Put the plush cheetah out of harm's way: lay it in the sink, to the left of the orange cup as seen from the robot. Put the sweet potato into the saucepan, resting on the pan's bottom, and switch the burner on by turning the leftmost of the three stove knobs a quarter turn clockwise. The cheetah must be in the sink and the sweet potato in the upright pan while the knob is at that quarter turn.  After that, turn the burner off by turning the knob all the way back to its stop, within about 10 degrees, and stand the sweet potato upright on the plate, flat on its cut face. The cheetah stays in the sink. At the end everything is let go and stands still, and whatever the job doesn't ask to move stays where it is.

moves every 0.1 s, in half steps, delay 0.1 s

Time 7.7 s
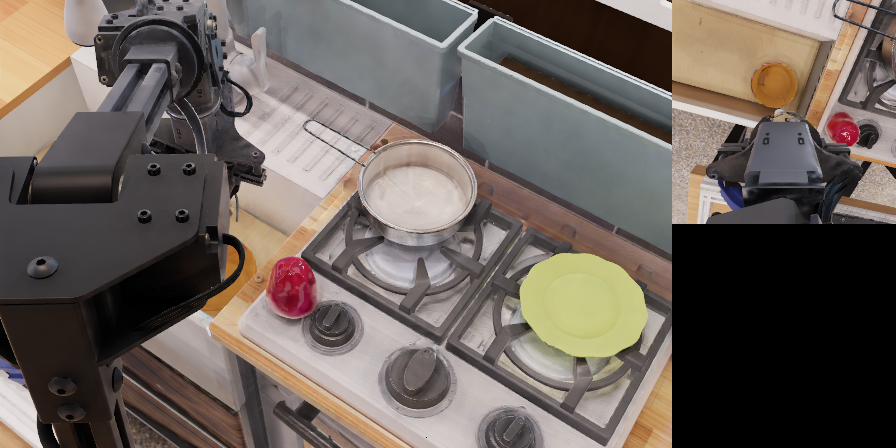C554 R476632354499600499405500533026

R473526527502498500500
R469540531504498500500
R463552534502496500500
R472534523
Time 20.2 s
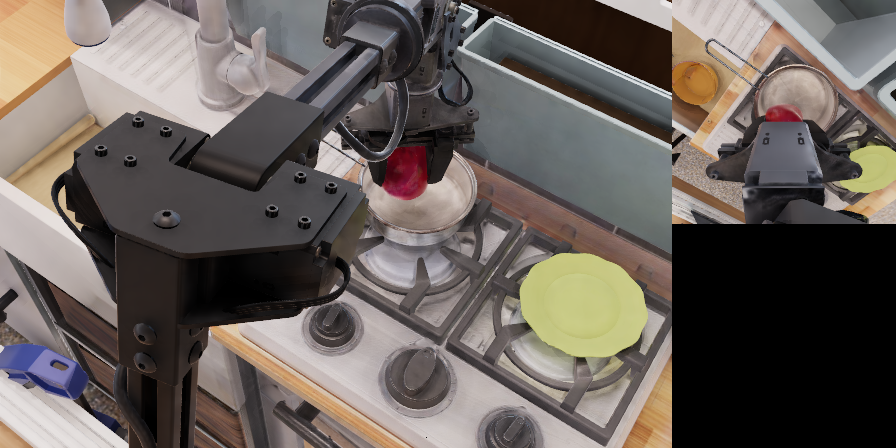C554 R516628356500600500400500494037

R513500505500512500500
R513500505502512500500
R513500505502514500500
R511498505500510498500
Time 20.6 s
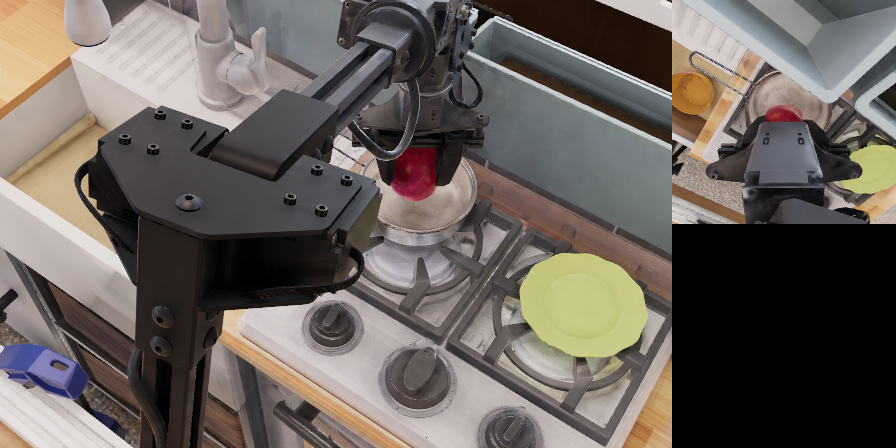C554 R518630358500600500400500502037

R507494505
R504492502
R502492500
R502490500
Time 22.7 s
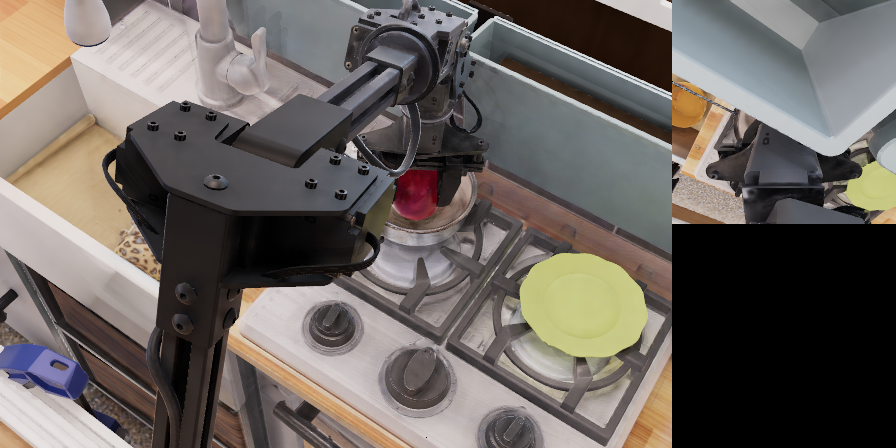C554 R519637358500600500400500506037

R500508500
R500508502
R500506502
R500506500
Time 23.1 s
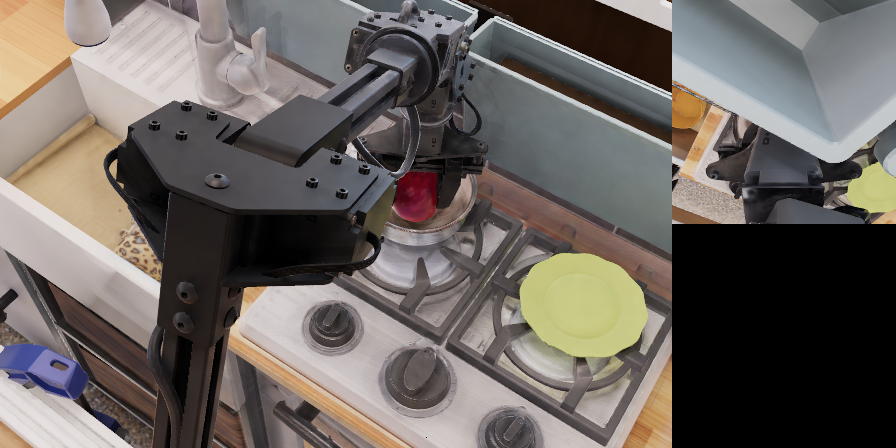C554 R519638358500600500400500506037

R500506498
R498504498
R498504498
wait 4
R500502498500500500514
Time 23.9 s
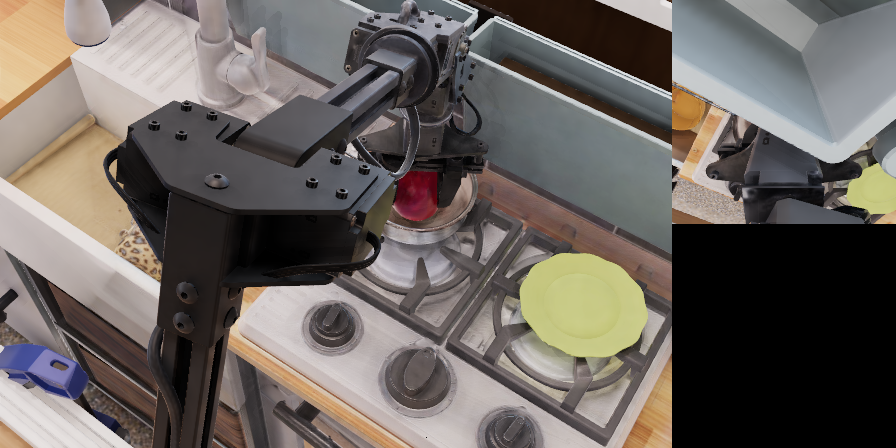C554 R519638359500600501400500506037

R500502500500500500511
R500500500500500500506
R502492504
R502492504
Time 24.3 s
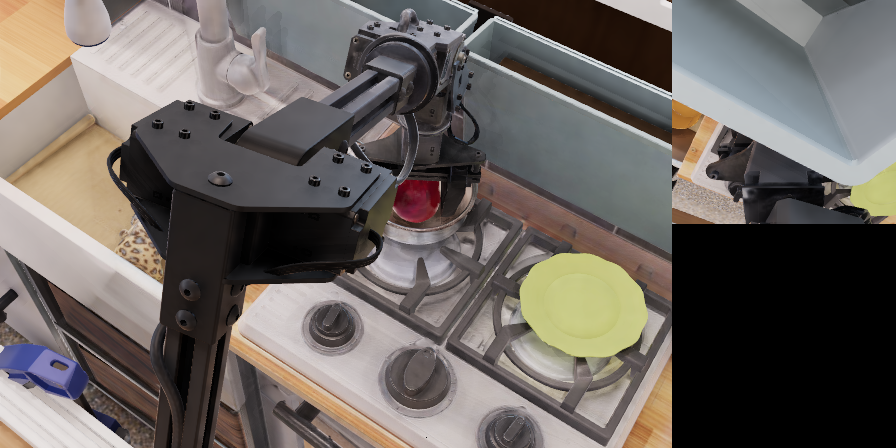C554 R518640358500600499400500506047

R502494504
R500496502
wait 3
R500482502
R500464502
R500440504500504500500
R498418504500508500500
R484416483502514500500
R472420463502520500500
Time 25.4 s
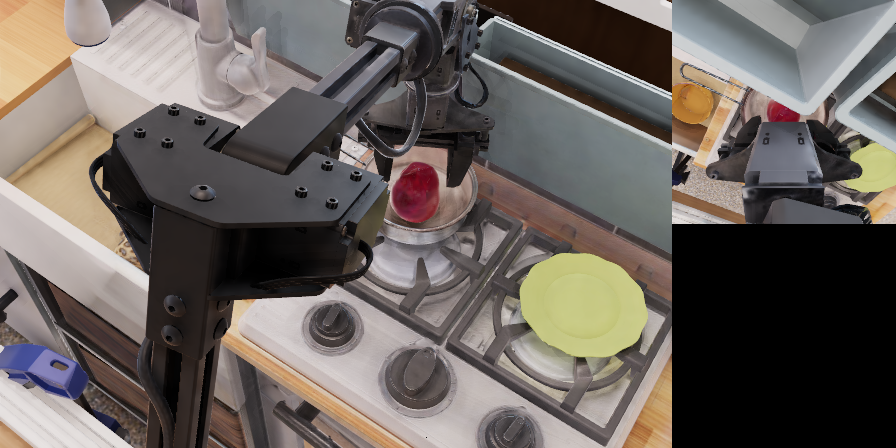C554 R519628358500600500401500511047

R462452445500518500479
R460490438498514500479
R455508436498512502488
R470504461502506500500
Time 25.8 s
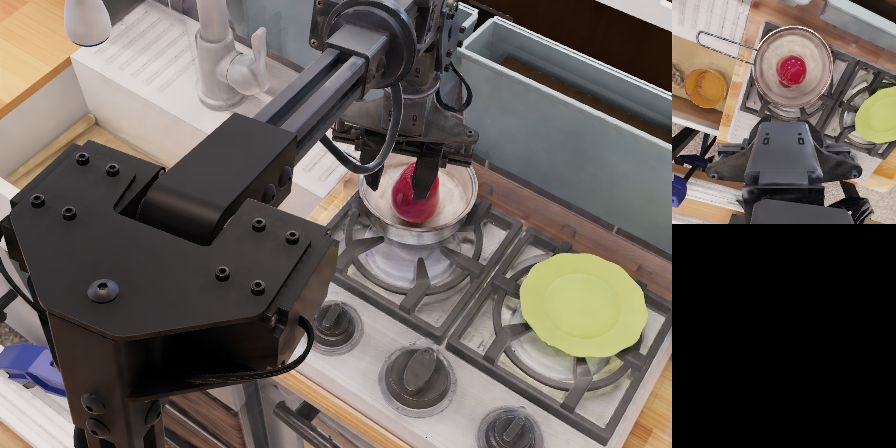C554 R513622347499600499403499526027

R470502461502508500500
R463508449502512500500
R458510440500512500500
R472506463502508500500
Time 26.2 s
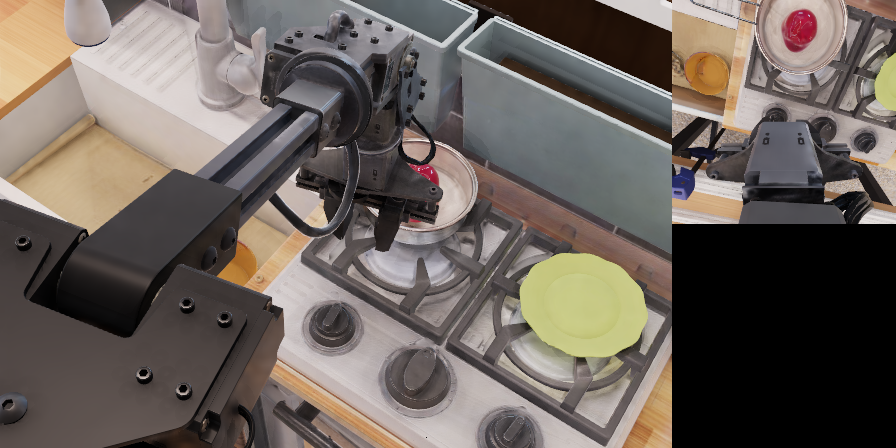C554 R506623337499600499406499534026

R484528480502508500500
R486550483502512500500
R486556481498512500500
R491534489498506500500
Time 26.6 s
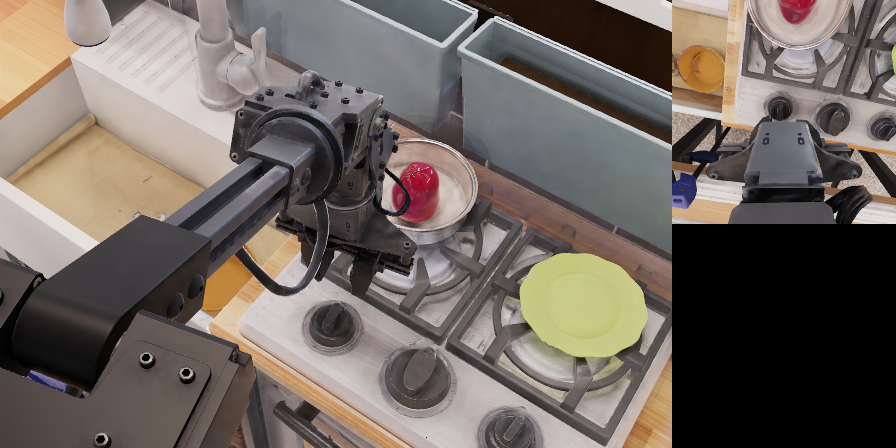C554 R503629332500600502409499542026

R493530495496504500500
R496532498
R496534498498502502500
R496530496
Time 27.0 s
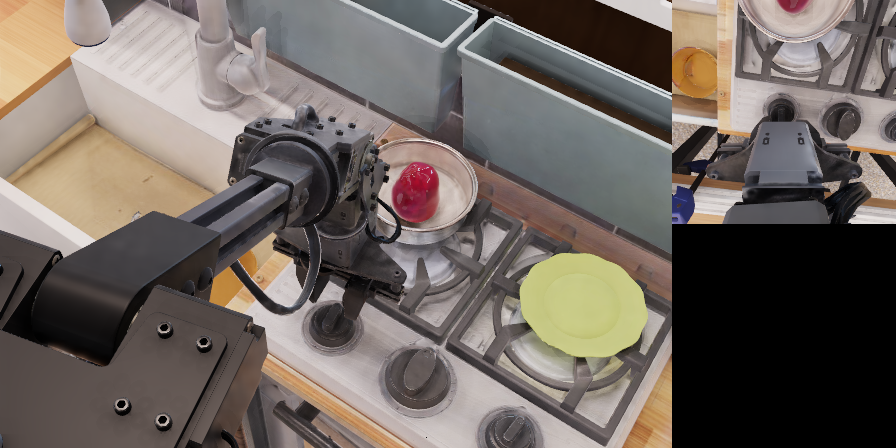C554 R503635332500600501411500545026

R498522496
R498516496498502500500
R498514498
R498518498
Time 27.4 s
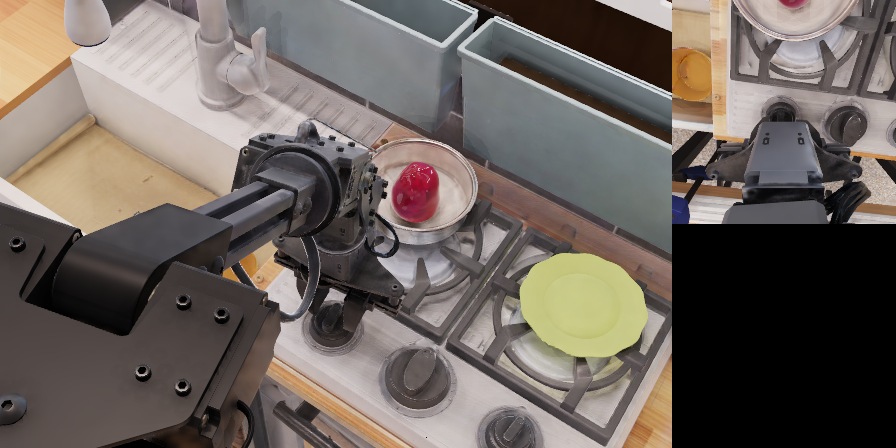C554 R503639332500600501411500546026

R498520498
R498518496
R498512498
R498506498
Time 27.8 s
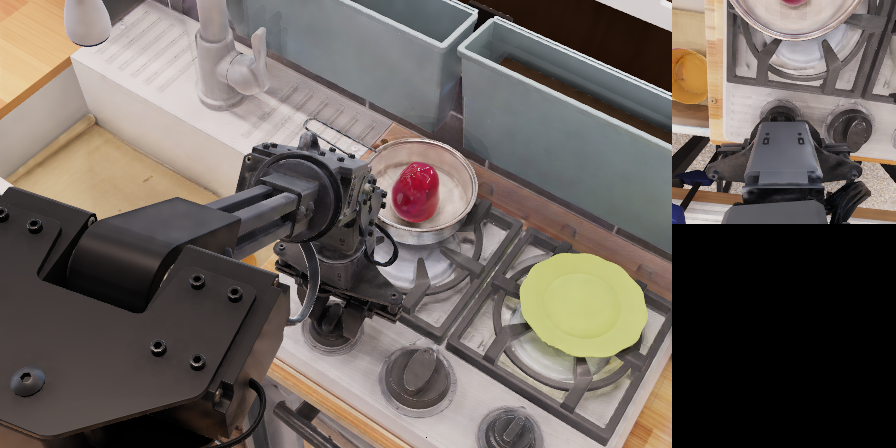C554 R503642332500600501411500546026

R498504498498500500474
R498504498498500500474
R500502498498498500487
R500502498498500502493
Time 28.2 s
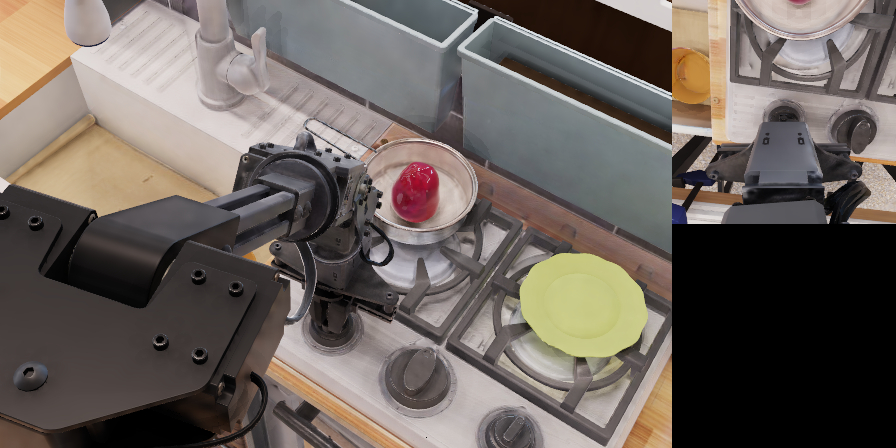C554 R502642332500600502411499546008

R498502498498500500493
R500502498498500500493
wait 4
R500502500500526500493
R500502498500552500493
R500502498500576500493
R500500500500594500493
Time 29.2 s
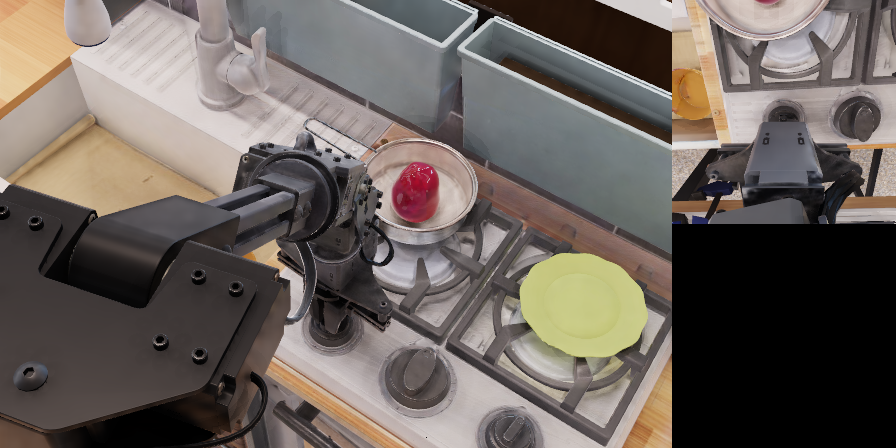C554 R502642332500600502427499569008

R498502498500598502493
R500502498500598500493
R500500498500598500493
R498500498500600500493
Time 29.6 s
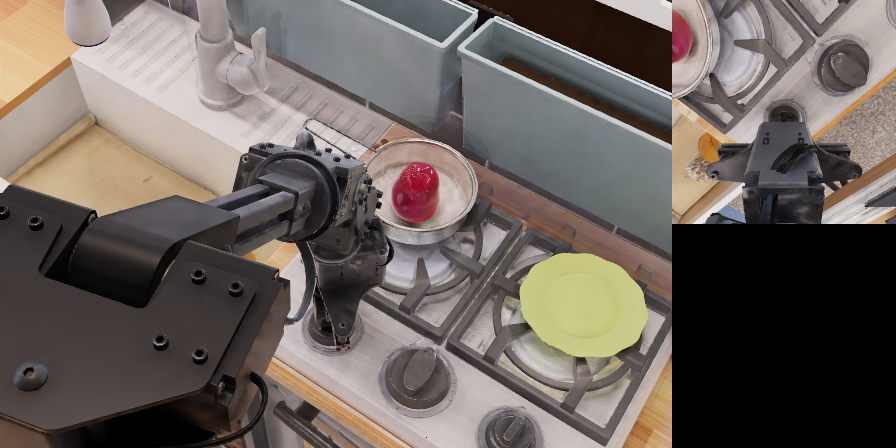C554 R502642332500600502493498600008

R500502498500582500493
R500502498500564500493
R500502496500532500493
R498500498500506500493
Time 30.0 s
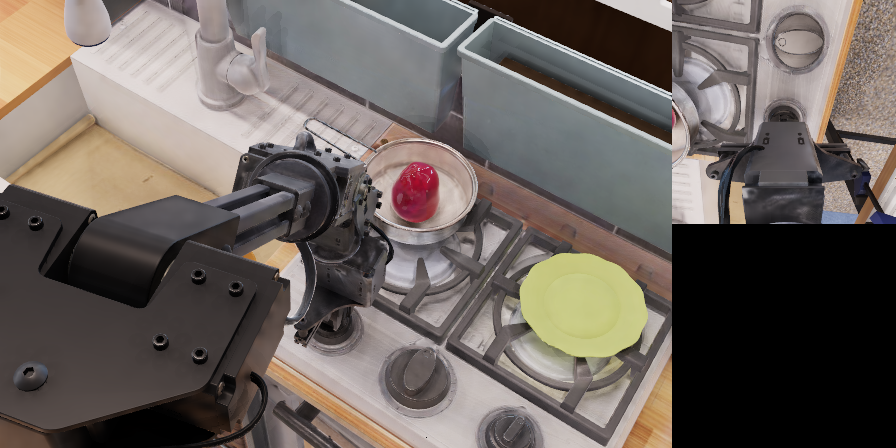C554 R501642332500600502547498589008

hold
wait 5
R500502498500474500493
R500502498500448500493
R500500498500418500493
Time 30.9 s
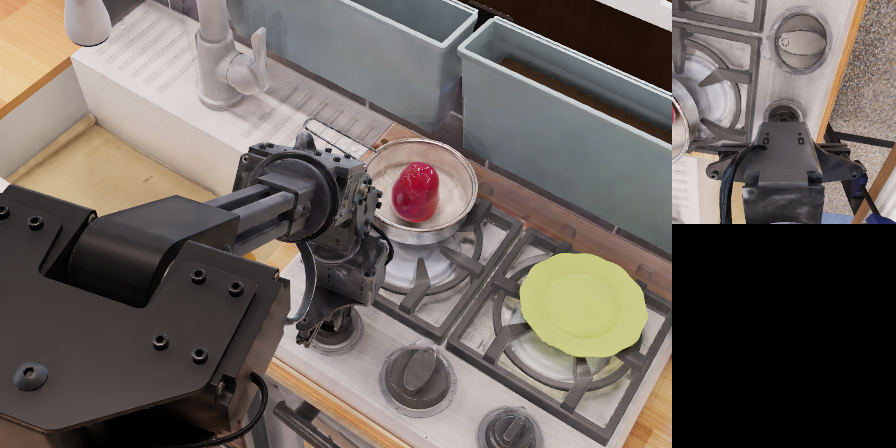C554 R501642332500600502537498593008

R500500500500400500493
R500500500500398500493
R500502500500396500493
R500502500500396500493
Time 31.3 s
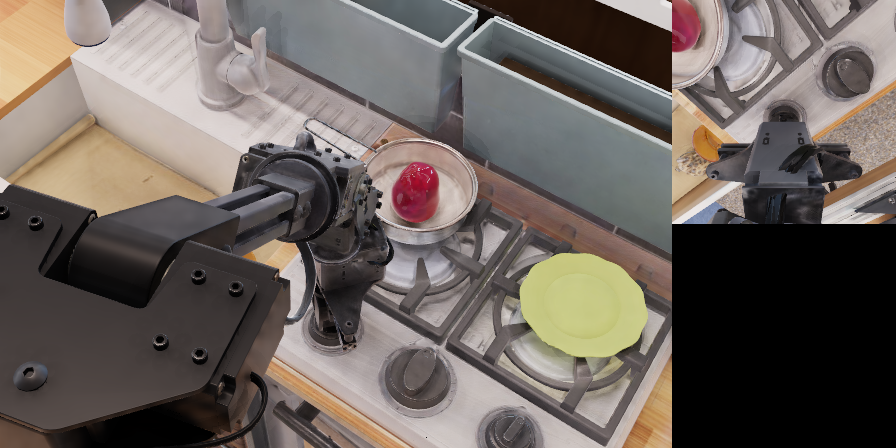C554 R502642332500600502465498594008

R500500500500398500493
R500500500500416500493
R500500500500434500493
R500500500500464500493
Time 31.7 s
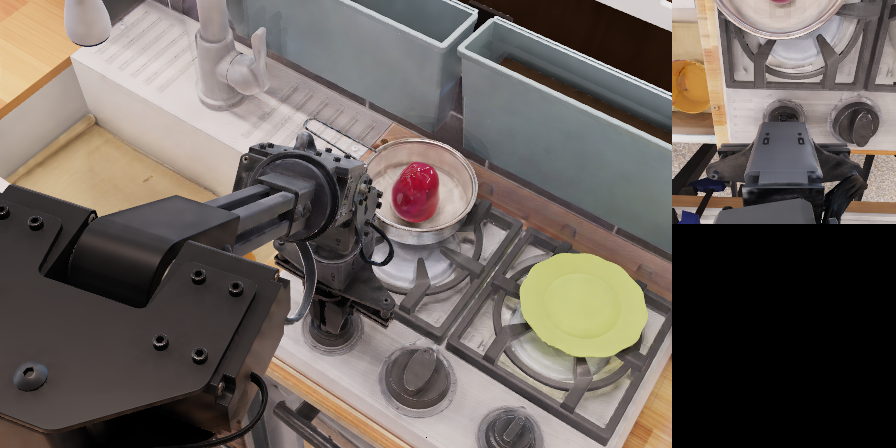C554 R502642332500600502414499551008

R498502500500490500493
R498502500500494500493
R500500502
R500500500500494500514
R500500500500494500513
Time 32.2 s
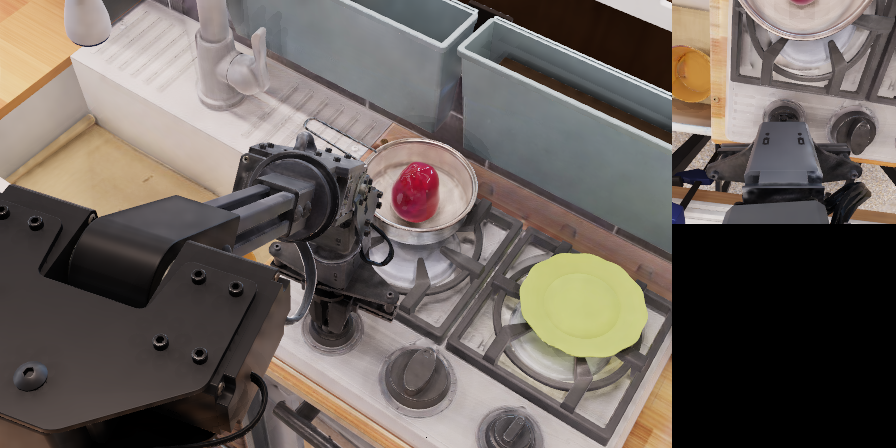C554 R502642332500600501410499544009

R500502500500496500509
R503496506
R502496504
R500498504
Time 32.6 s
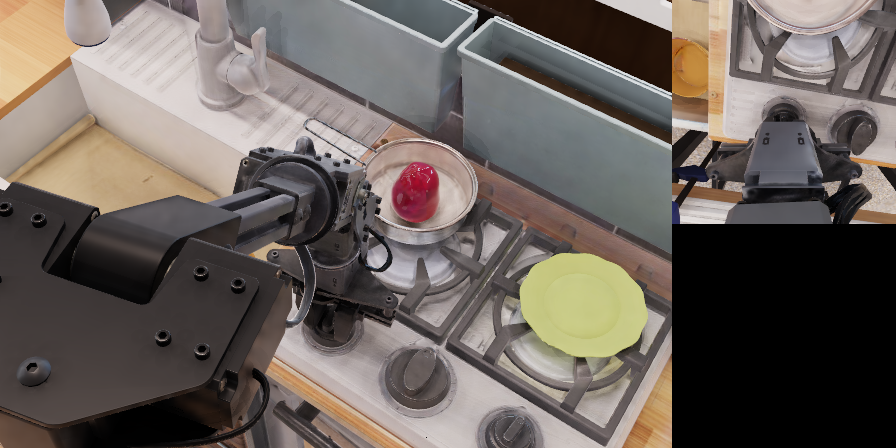C554 R501643331499600500409499542019

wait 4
R502484502
R502468502
R502448502500490500507
R504430502500484500507
R521430526500482500518
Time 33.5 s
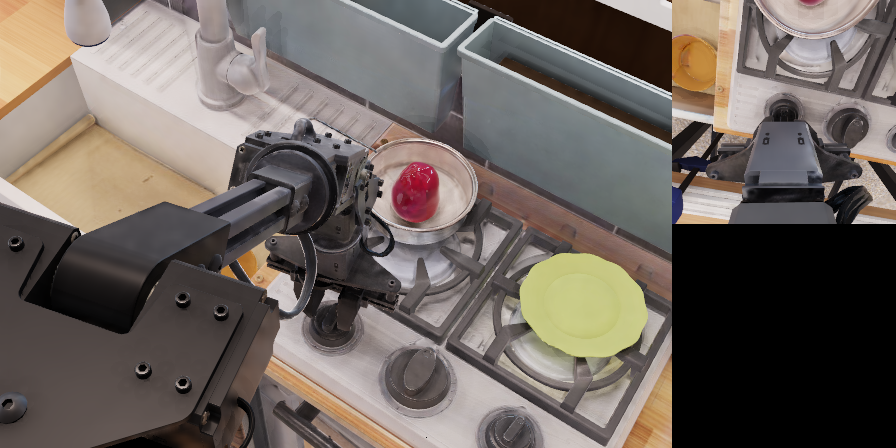C554 R502637332499600500407499537024

R535438549500482500515
R544466558500486500516
R542494556498488500510
R537506549494490503505
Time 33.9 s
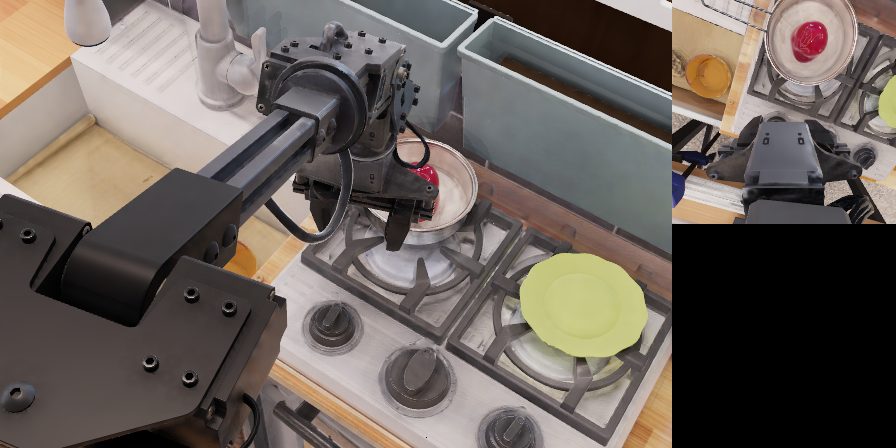C554 R508626342500600503403500524046

R532506541494492503500
R528504535496492502500
R525502528496494502500
R520504520496494500500
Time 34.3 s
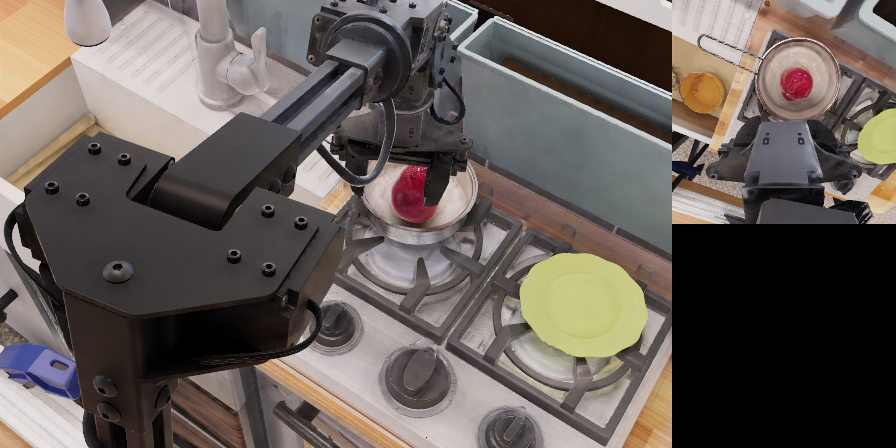C554 R514626352500600503401500516048

R514504515
R509506511496496502500
R509508507496494502500
R509508505496496502500
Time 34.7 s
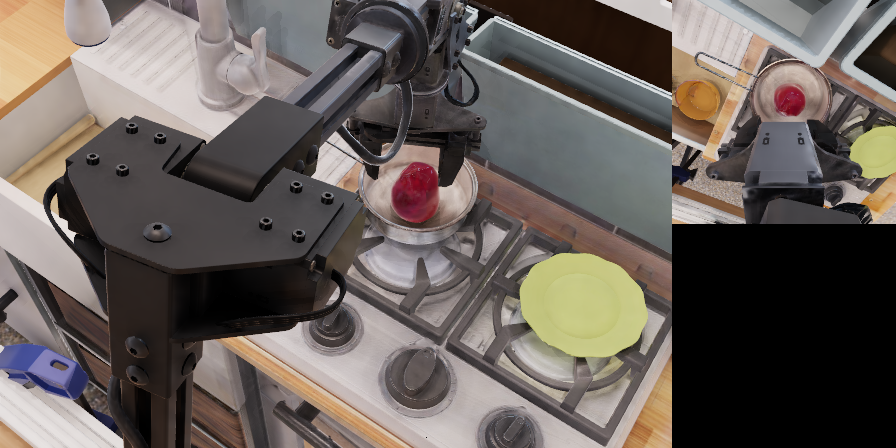C554 R517627356500600503401500512048

R509508505494496503500
R509508505494496503500
R509508505496496500500
R506506501
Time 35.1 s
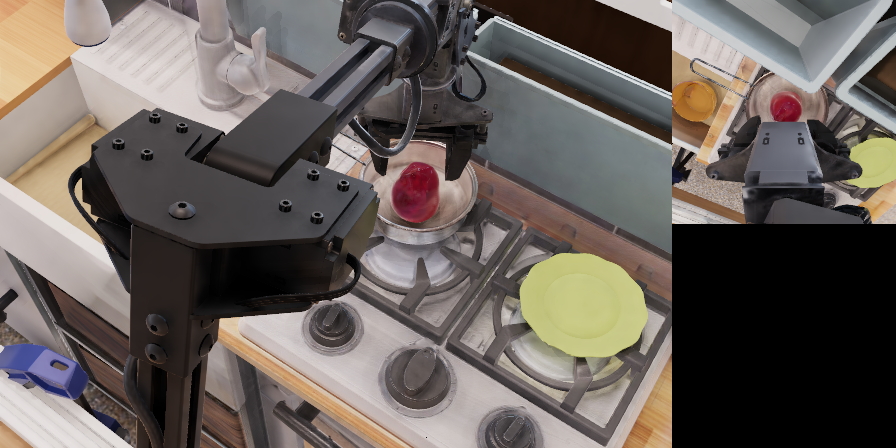C554 R518628358500600502400500508048

R504502498
R502502496
R501502494
R501500494
R502500496
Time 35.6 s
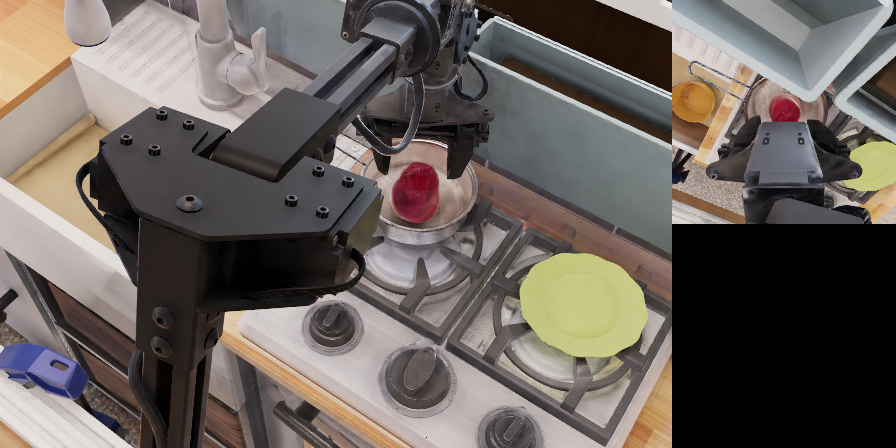C554 R518628359500600502400500507048

hold
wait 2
R500510500
R500518502
R500526504
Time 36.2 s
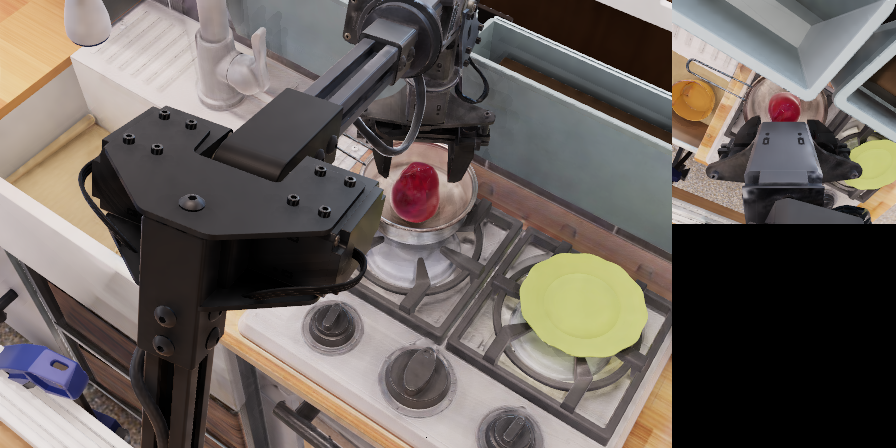C554 R518629358499600500400499508048

R500530504
R500522504
R500520502
R500518504
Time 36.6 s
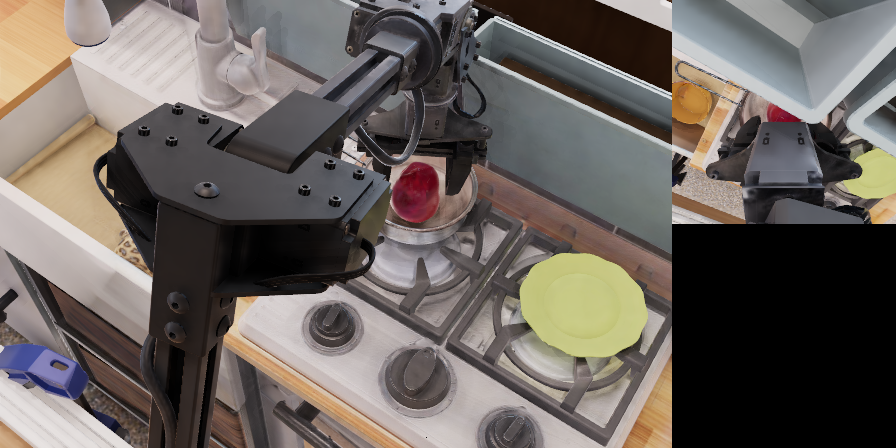C554 R519633358499600500400499508048

R500518502
R500518502
R500518502
R500518502
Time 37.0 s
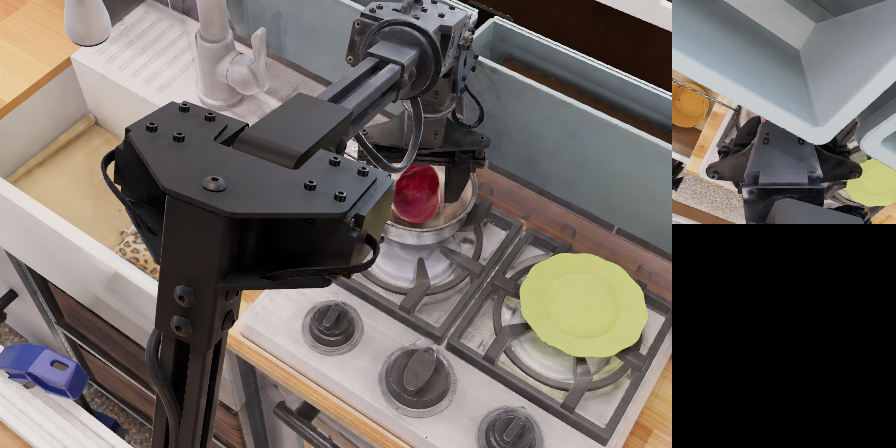C554 R519636358499600500400499508048

R500514502
R500508502
R500504502
R500502504504500500494
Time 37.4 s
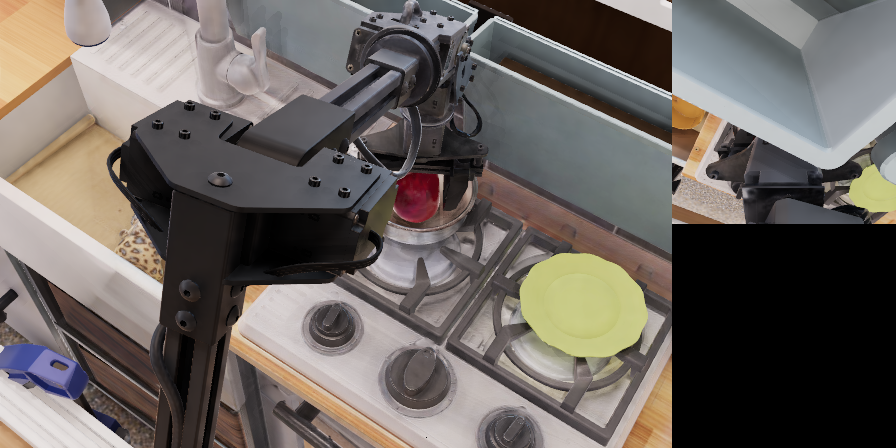C554 R519638358499600499400499508048

R500502504504500500494
R500502502502500500488
R500502502502500500488
R500502502502500500488
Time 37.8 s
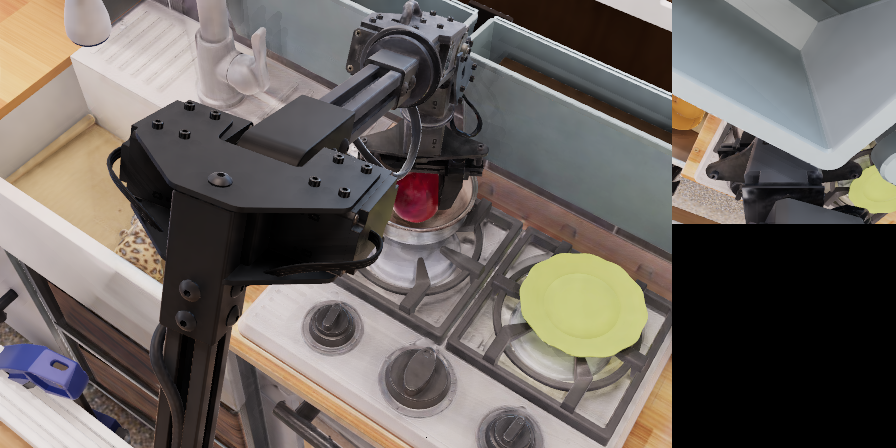C554 R519638358499600500400499507039

R500502500502500500488
R500502500500500500488
R500502500500500500494
R500500500500500500494
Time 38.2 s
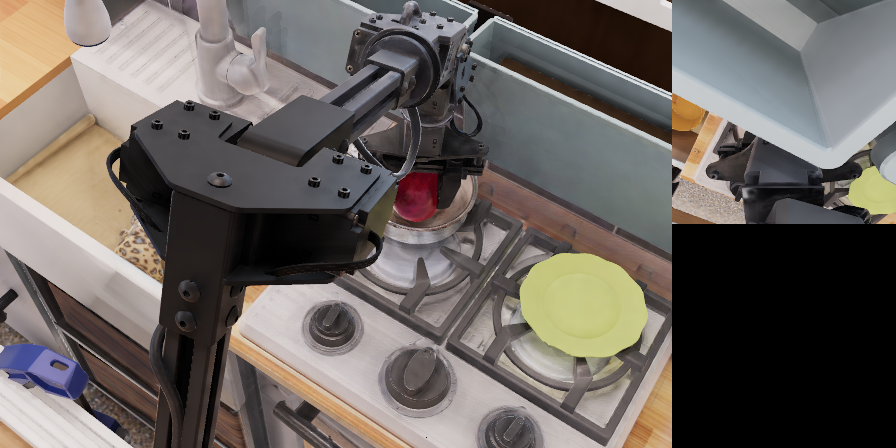C554 R519638359500600501400500507036

R500500500500500500494
R500500500500500500504
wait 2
R500484502
R500470500
R504446500500504500500
R508428497500510500500
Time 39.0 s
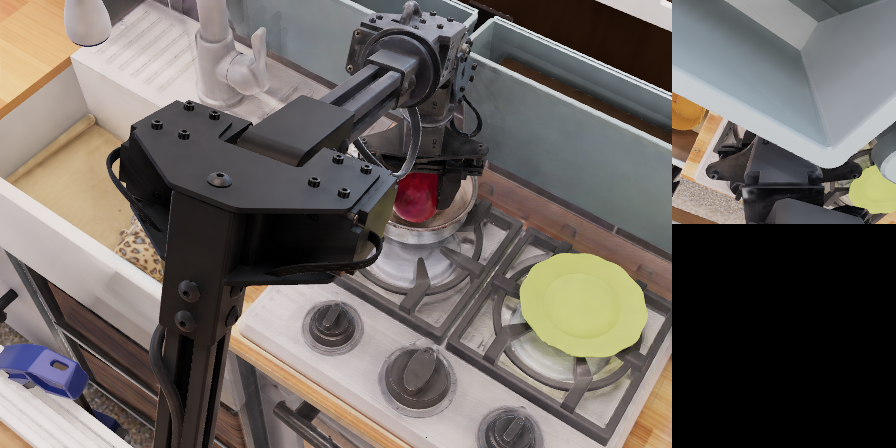C554 R519637358499600499400499507037

R530432483502512500500
R547452465502514500500
R548466461500514500500
R548478457500512500500
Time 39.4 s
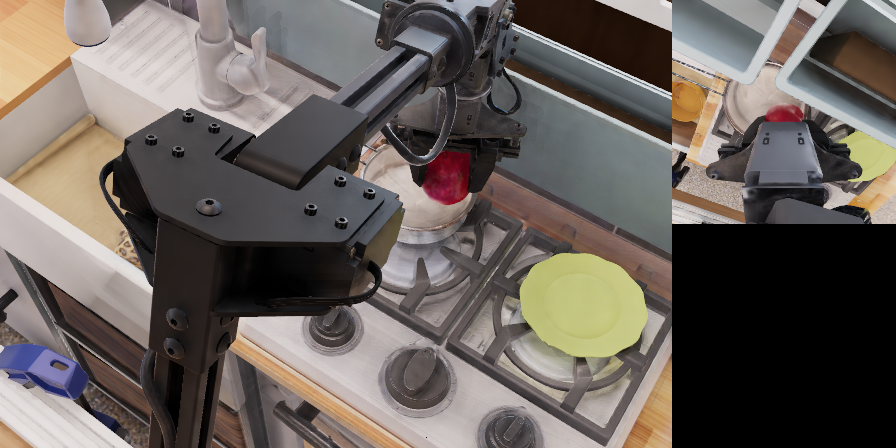C554 R525628355499600500401499515037

R550488455500510500500
R552492455500510500500
R552496453500512500500
R553496450500512498500
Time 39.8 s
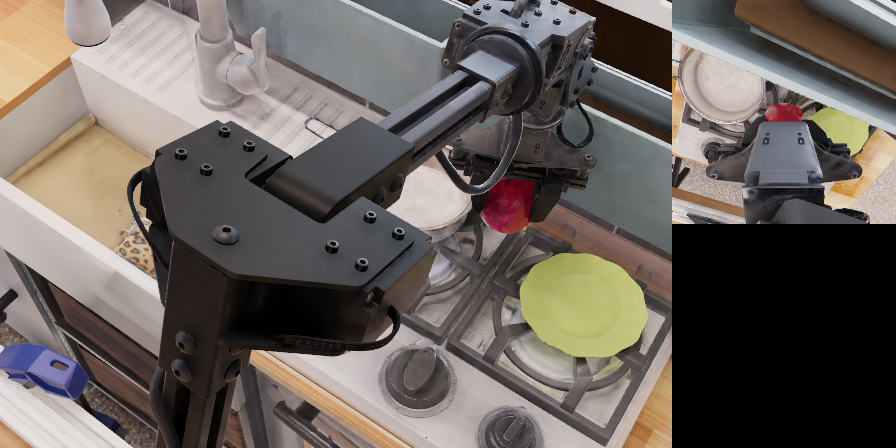C554 R536627346499600500402499521037

R550494453500510498500
R548506457502512500500
R545514463502512500500
R537518468500510500500
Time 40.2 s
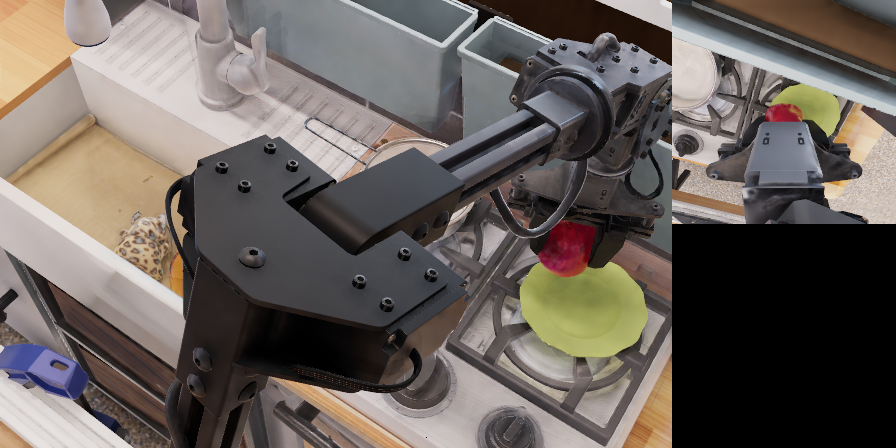C554 R546627337500600500404500529037

R520512482
R509518491498506500500
R504524498500506500500
R502526498500506500500
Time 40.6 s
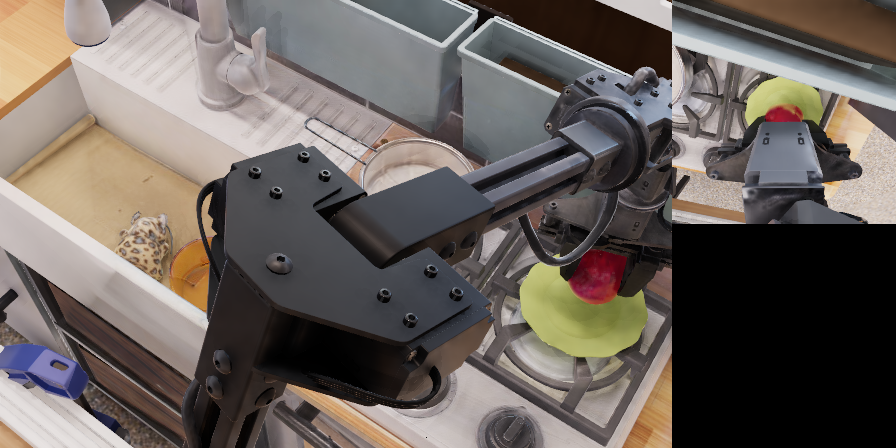C554 R550631334500600501405500532037

R502520498500506500500
R502514498500508500500
R502508498
R500510500498506500500
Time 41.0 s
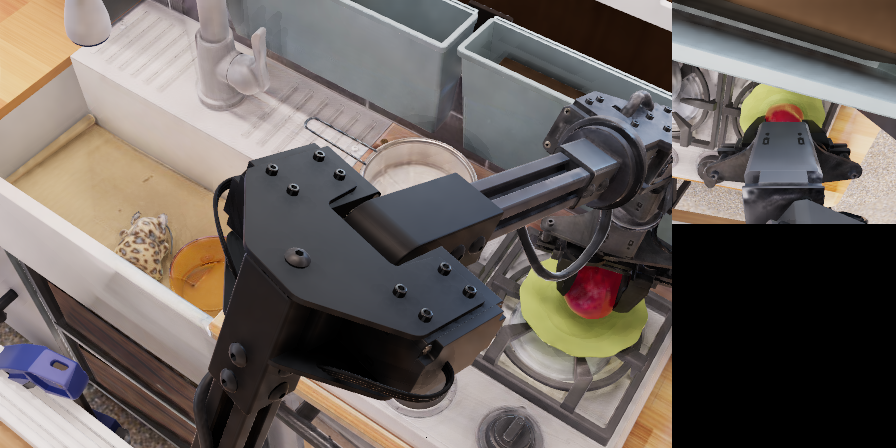C554 R550635333500600500406500535037

R502512500500510500500
R500514500500512500500
R500510500500508500500
R500504500
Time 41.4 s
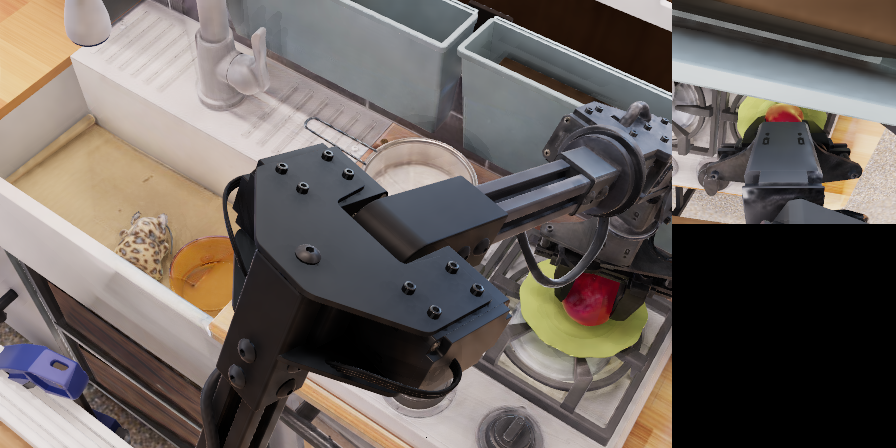C554 R550637333500600501408500539037

R500504500
hold
R498504500
hold
R500502500498502500520
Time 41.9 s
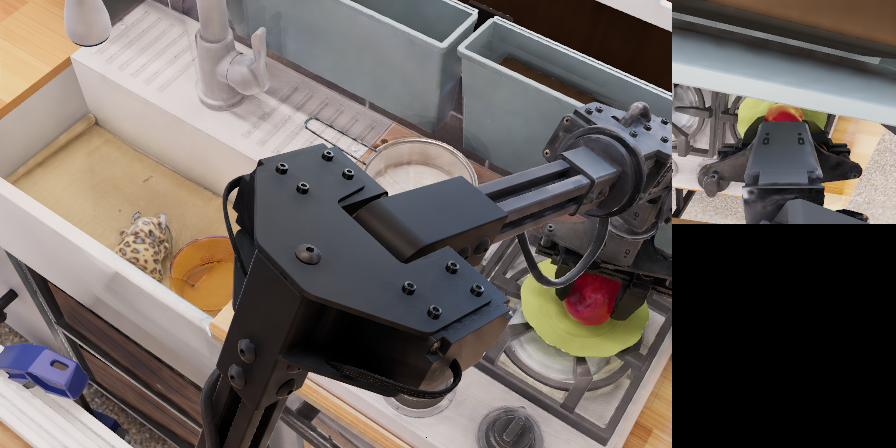C554 R551637334501600501408500540037

R500502500498502500520
R498502500500500502512
R500496502
hold
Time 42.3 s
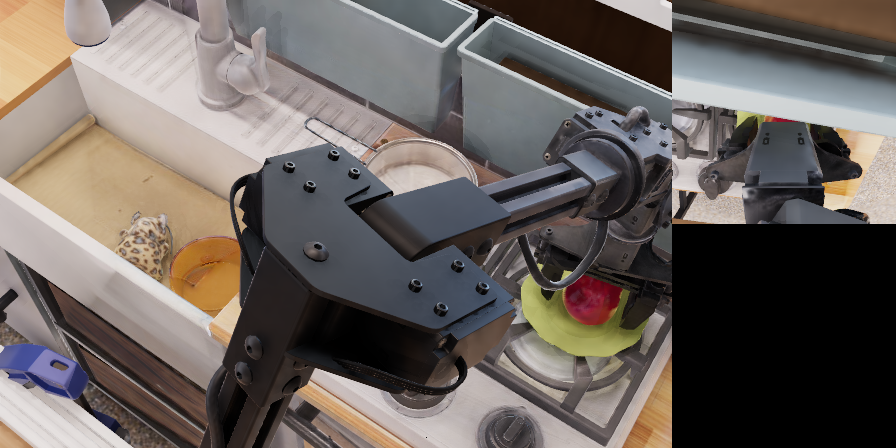C554 R550638333500600500409500541055

R500496500
R500496500
R500484500
R500472500
R500456498
R500438498
R497422494
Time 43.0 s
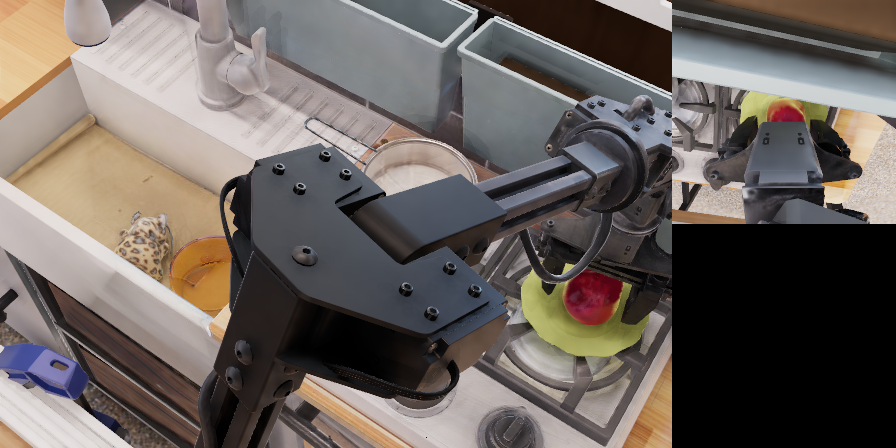C554 R550634333499600499409499541055

R493416489
R491426487
R493438487
R497464490
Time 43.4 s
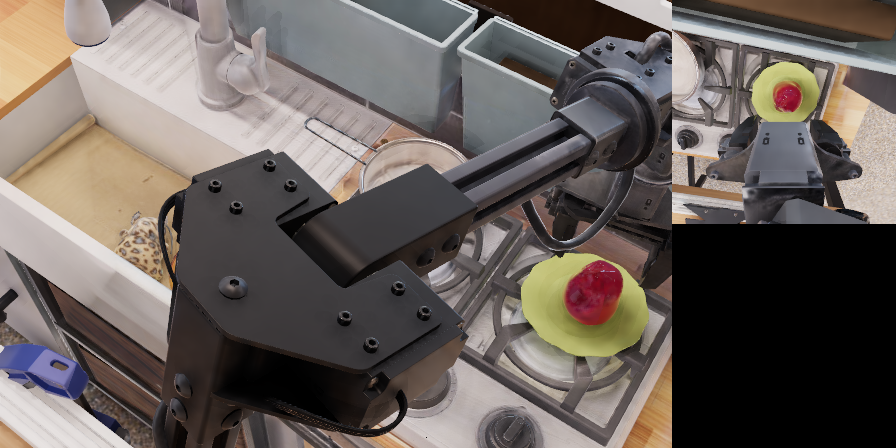C554 R548620331499600500409499542055

R500484496
R498494498
R498494496
R498494498
R498496498
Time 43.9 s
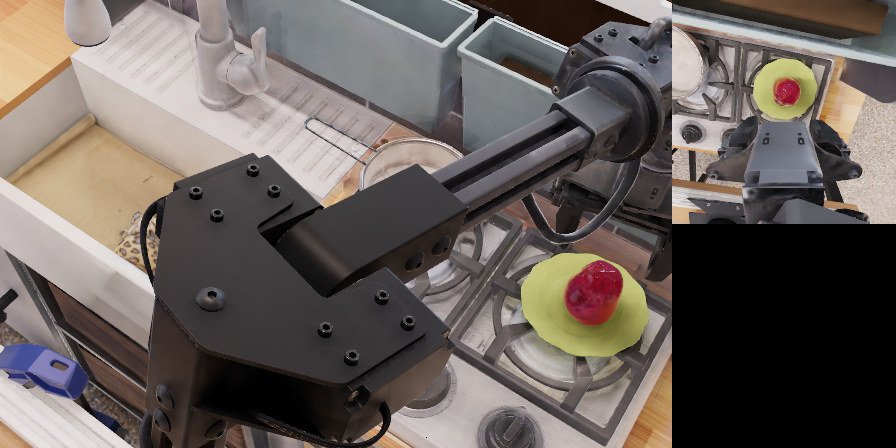C554 R548617331500600500409499542055

R500496498
hold
hold
hold
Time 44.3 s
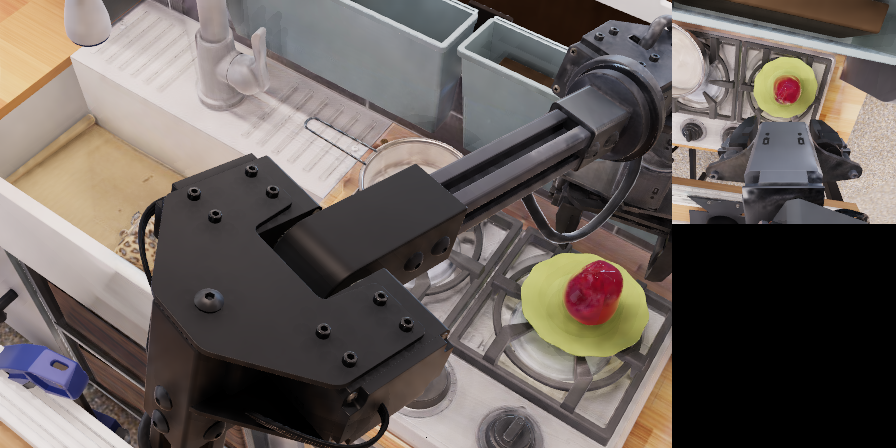C554 R548617330499600500409499542055

hold
hold
hold
hold
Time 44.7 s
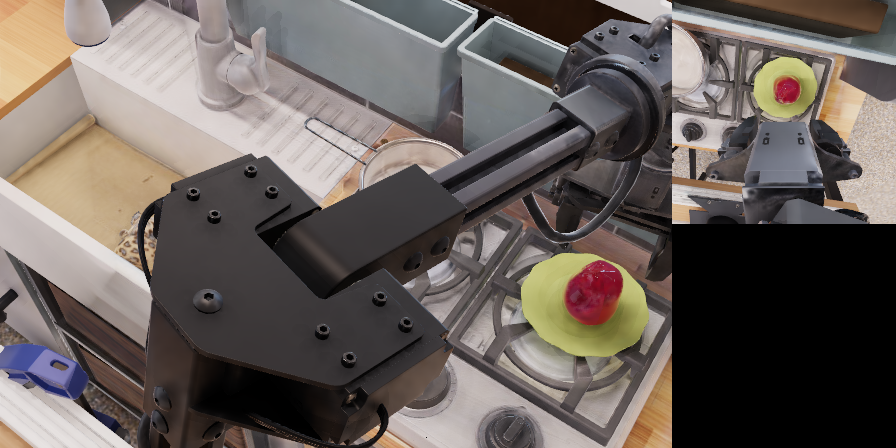C554 R548617330499600500409499542055

hold
hold
hold
hold
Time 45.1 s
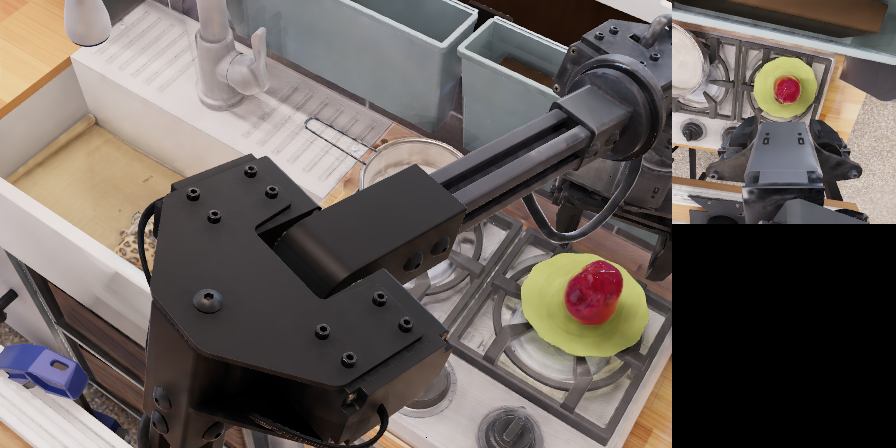C554 R548616330499600500409499542055

hold
hold
hold
hold
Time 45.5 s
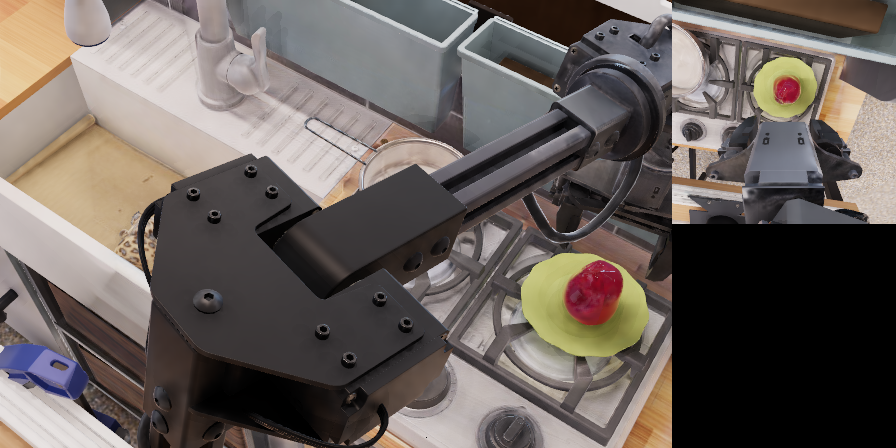C554 R548616330499600500409499542055

done
